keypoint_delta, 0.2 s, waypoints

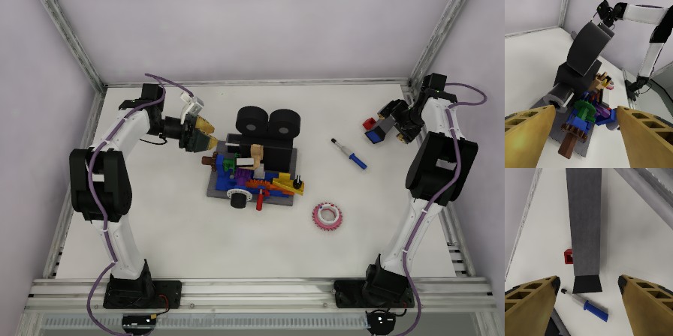R 424 886 654, -17 90 41, 67 41 -62, 74. L -127 781 551, 93 37 3, 22 -48 -85, 80. Camera 966, -2 87 49, 100 2 0

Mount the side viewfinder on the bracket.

R512491503497483517503497519 L500500499501499497498503504
